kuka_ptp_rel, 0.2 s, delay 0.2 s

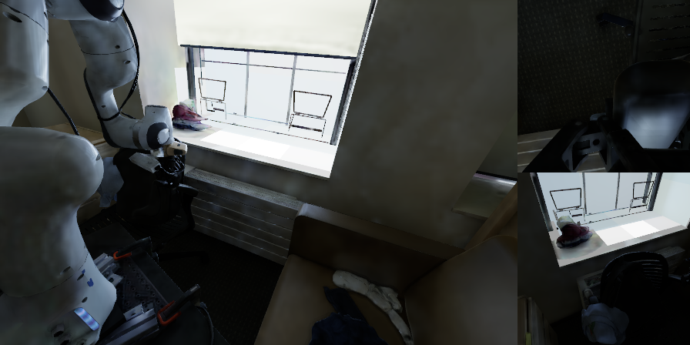R joints 45 27 -5 -134 7 161 27, 389 316 -25, -2 -1 -100, -9 100 -1, 49. Camera 26 -420 498, 70 52 -48, 63 -78 7

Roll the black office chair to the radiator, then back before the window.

PTP_REL {A1 2.04, A2 -1.25, A3 0.09, A4 -1.93, A5 0.65, A6 0.84, A7 4.10}
GRIP(9.6)
